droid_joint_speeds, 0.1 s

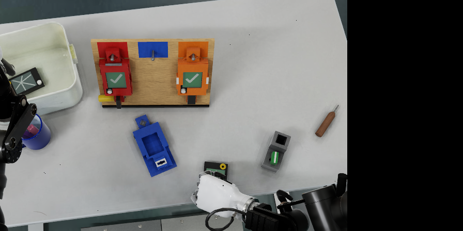R joints 73 -35 -39 110 -138 -7 -31, 290 -113 11, 1 0 -100, 19 98 0, 57, tips -67 111 178, -73 185 191, -67 123 143, -86 121 132, -107 126 124. L joints -59 14 -64 -49 124 -28 40, 621 353 184, 37 -17 -91, 84 48 26, 67, tips 29 98 190, 30 196 197, 40 128 150, 61 130 141, 81 136 135. Camera 92 -1 1117, 35 -3 -94, -8 -100 0

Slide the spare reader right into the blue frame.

[-0.01, 0.00, 0.01, 0.00, 0.00, 0.01, 0.01, 0.55, 0.000, 0.000, 0.000, 0.000, 0.000, 0.000, 0.000, 0.000, 0.000, 0.000, 0.000, 0.000, 0.000, 0.000, 0.000, 0.01, -0.01, 0.00, -0.02, 0.00, 0.00, 0.01, 0.20, 0.000, 0.000, 0.000, 0.000, 0.000, 0.000, 0.000, 0.000, 0.000, 0.000, 0.000, 0.000, 0.000, 0.000, 0.000]
